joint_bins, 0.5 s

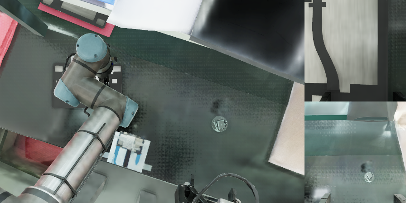R joints -71 -54 -112 -76 82 -164, 379 -198 427, 48 2 -88, 2 -100 -1, 88. L joints 80 -63 107 -129 -93 61, 560 177 6, -10 -3 -100, 94 32 -10, 88. Camera 481 -28 1129, 4 2 -100, 34 -94 0

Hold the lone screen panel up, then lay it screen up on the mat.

128 128 128 128 128 128 255 126 118 144 121 129 142 255
